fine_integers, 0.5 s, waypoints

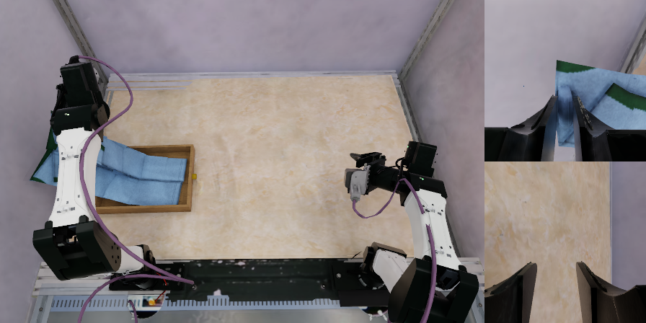R 270 -264 157, 56 69 -47, 66 -2 75, 39. L 312 487 318, 48 76 -44, 32 -62 -71, 13. Camera -181 21 949, 50 2 -86, 0 -100 -2
26953,-26351,15711,15301,21476,15863,3907,31250,48726,31759,-21144,-868,-7518,1257

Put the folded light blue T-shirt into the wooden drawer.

26956,-26349,15719,15278,21490,15876,3998,32281,46783,28405,-20905,-239,-7642,0
